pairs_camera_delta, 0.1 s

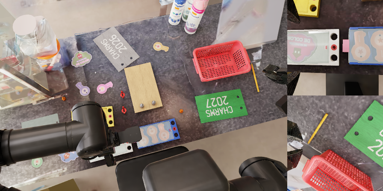R 502 -95 879, -19 -27 94, -70 -63 -33, 19. L -133 202 867, -1 26 96, 25 94 -25, 94. Camera 931, 0 -26 -97

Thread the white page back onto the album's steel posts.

R: position x=+2 y=-6 z=+7 rotation rx=+0.2 ry=+3.2 rz=-6.2 grip=-1 | L: position x=+0 y=+0 z=+0 grip=+1
